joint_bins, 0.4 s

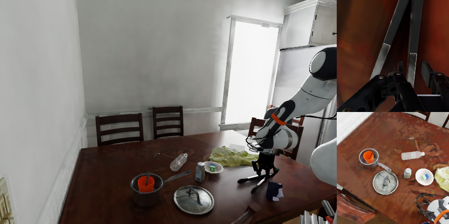R joints -84 29 22 -132 -17 155 -127, 266 -436 35, 1 4 -100, -98 18 0, 32. Camera 182 574 601, 59 -78 -22, -79 -61 3

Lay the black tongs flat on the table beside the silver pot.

132 131 124 127 125 132 131 91
